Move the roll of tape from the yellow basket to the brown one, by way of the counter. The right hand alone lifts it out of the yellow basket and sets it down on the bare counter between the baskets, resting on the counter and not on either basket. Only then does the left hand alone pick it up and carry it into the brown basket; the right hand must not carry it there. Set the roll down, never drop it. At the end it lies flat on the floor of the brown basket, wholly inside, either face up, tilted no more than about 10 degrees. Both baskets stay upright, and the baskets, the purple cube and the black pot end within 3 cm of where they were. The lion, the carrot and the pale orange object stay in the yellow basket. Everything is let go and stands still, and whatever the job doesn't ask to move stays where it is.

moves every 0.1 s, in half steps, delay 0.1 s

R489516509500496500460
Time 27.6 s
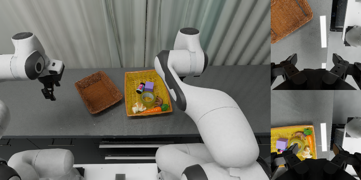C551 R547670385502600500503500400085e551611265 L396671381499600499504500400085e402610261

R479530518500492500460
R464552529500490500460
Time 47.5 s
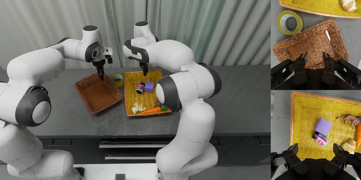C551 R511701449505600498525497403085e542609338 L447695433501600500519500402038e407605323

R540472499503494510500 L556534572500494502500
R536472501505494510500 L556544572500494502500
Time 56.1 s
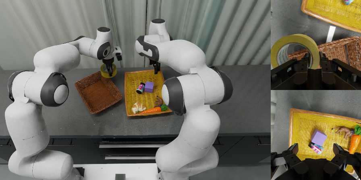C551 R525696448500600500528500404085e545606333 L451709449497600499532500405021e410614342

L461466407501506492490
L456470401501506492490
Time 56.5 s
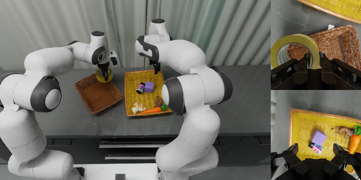C551 R525696448500600500528500404085e545606333 L446710440497600499532500405021e408610334

L459486413502504494490
L457494409503504492490
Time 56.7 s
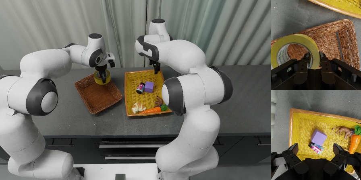C551 R525696448500600500528500404085e545606333 L443710436497600499532500405021e408607330

L459512413503504492490
L460528419503504492490
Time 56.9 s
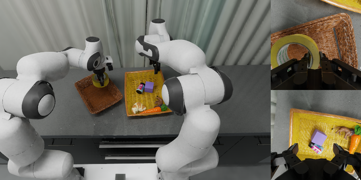C551 R525696448500600500528500404085e545606333 L439713430497600499531500405021e407606325

L466532430502504494490
L478542450502504494490
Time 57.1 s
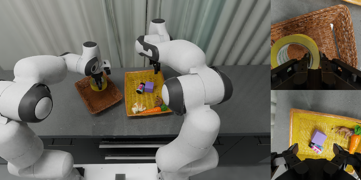C551 R525696448500600500528500404085e545606333 L437716426497600499531500405021e406605323

L489542467502504494490
L496540480504504494490
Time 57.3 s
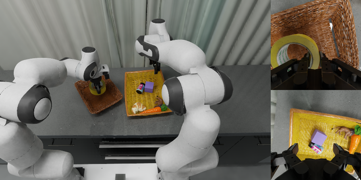C551 R525696448500600500528500404085e545606333 L435723422497600499531500405021e406604322

L499522490504504494490
L502520498502504494490
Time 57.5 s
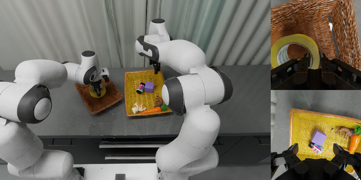C551 R525696448500600500528500404085e545606333 L435726421498600499531500405021e406605322

L502518504502504494490
L503518508502504496490
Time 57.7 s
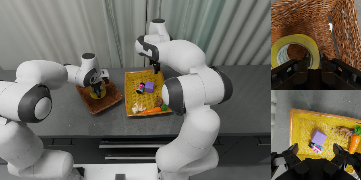C551 R525696448500600500528500404085e545606333 L435728420498600500531500405021e406605323

L503518508
L503514508
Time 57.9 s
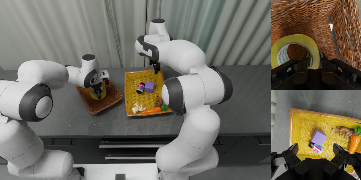C551 R525696448500600500528500404085e545606333 L435730420498600500531500405021e406605324

L501510508
L498508506
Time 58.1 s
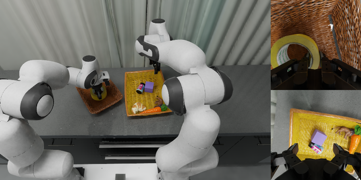C551 R525696448500600500528500404085e545606333 L435732420499600499531500405021e406606325

L498506506
L496510504
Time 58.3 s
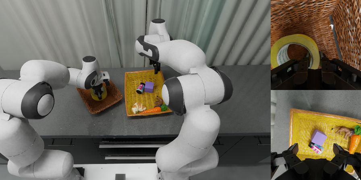C551 R525696448500600500528500404085e545606333 L436733421499600500531500405021e406606326

L496510504
L496508502
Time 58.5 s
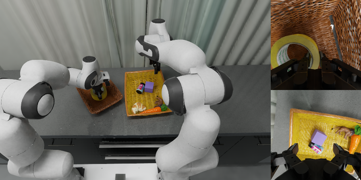C551 R525696448500600500528500404085e545606333 L436733421499600500531501405021e406606326

L496508502
L496508502
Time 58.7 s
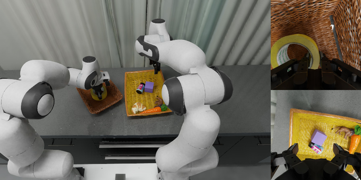C551 R525696448500600500528500404085e545606333 L436733421499600501531501405021e406606326

L496508502
L496508502
L496508502
L496508500
L496508500
L498504500498502498529
L500502500498502498529
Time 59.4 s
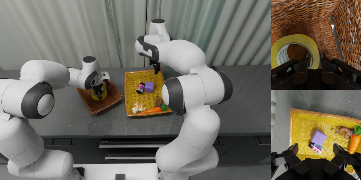C551 R525696448500600500528500404085e545606333 L436733421499600501531501405021e406606326

L500500500498502498529
L500496500498502498521
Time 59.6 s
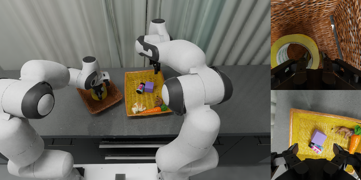C551 R525696448500600500528500404085e545606333 L436734421499600500531500405041e406606327

L500472502500502498510
L500450504
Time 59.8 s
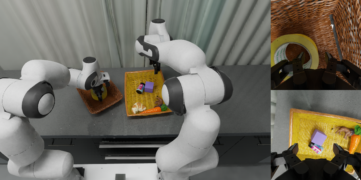C551 R525696448500600500528500404085e545606333 L436735421499600500531500405050e406606327

L500410504
L500372502
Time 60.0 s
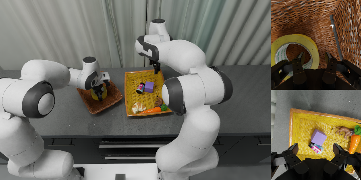C551 R525696448500600500528500404085e545606333 L436734421499600500531500405050e406606327

L500346496
L501332490
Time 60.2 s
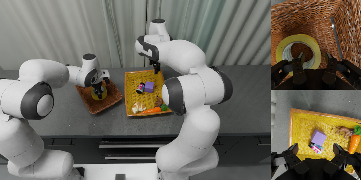C551 R525696448500600500528500404085e545606333 L435728423498600501531501405050e406605324

L503346484498502496535
L505366482498502494535
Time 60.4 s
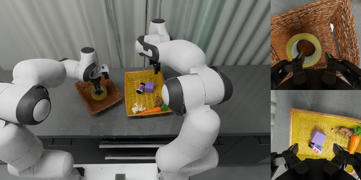C551 R525696448500600500528500404085e545606333 L435717424498600501531502405051e406604319

L505398482496502494534
L507422481496502494522
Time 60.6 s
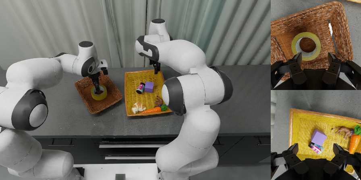C551 R525696448500600500528500404085e545606333 L435709423497600502531503405069e406603315

L507448481496502494510
L507462481495502492500
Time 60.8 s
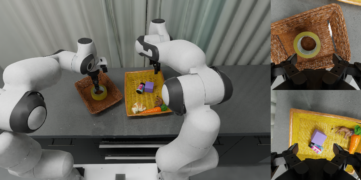C551 R525696448500600500528500404085e545606333 L435705423497600502531503405085e406602313

L507468481495502492500
L506470479495502492500
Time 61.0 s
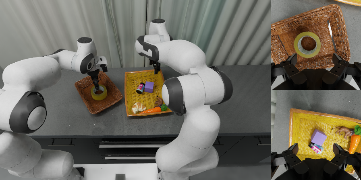C551 R525696448500600500528500404085e545606333 L435705424497600502531503405085e406602313

L507470481496502494500
L506470479496502494500
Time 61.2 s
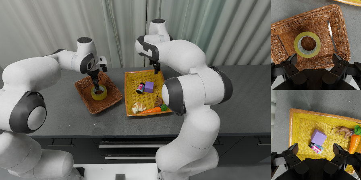C551 R525696448500600500528500404085e545606333 L435704423498600501531502405085e406602313

L505470484
L503476488
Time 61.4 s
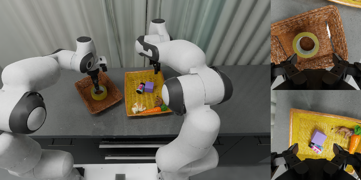C551 R525696448500600500528500404085e545606333 L435703422499600500530500405085e405602312

L502486494
L502496496
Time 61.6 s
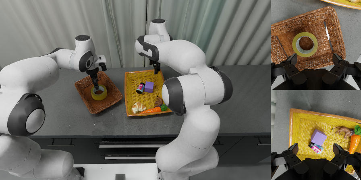C551 R525696448500600500528500404085e545606333 L435701421500600500530500405085e405602311

L502506500
L502508500
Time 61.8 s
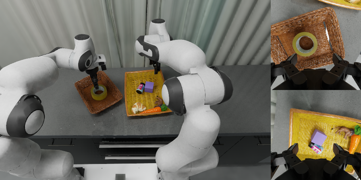C551 R525696448500600500528500404085e545606333 L435700421500600500530500405085e405602310

L502510500
L500508500
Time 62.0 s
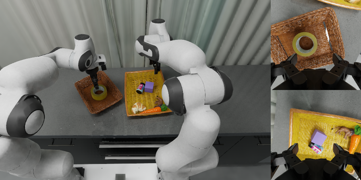C551 R525696448500600500528500404085e545606333 L436700421500600500530500405085e405602310

L500508500
L500508502
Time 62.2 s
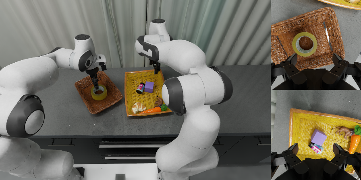C551 R525696448500600500528500404085e545606333 L435700421500600500530500405085e405602310

L500506502
L502506504
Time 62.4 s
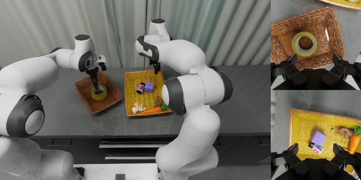C551 R525696448500600500528500404085e545606333 L435700421500600500530500405085e405602310

L502504504
L502504506
L502502506
L500502506
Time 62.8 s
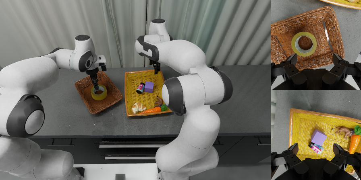C551 R525696448500600500528500404085e545606333 L435701420500600499530500405085e405602310

L500500506
L500500506
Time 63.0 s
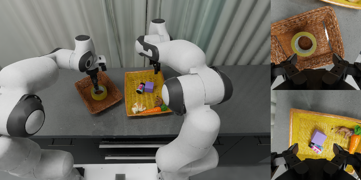C551 R525696448500600500528500404085e545606333 L435701420500600499530499405085e405602310

L500498506
L500498504
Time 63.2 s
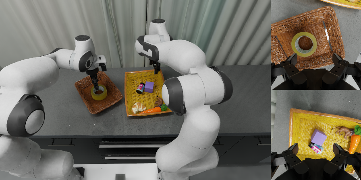C551 R525696448500600500528500404085e545606333 L435701421500600500530500405085e405602310

hold
hold
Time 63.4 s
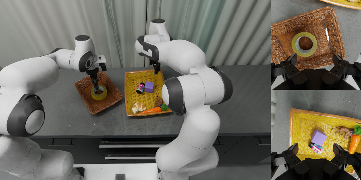C551 R525696448500600500528500404085e545606333 L435701421500600500530500405085e405602310

hold
hold
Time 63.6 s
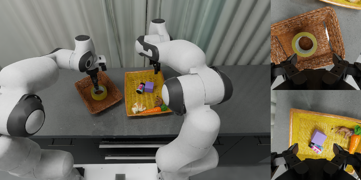C551 R525696448500600500528500404085e545606333 L435701421500600500530500405085e405602310

hold
hold
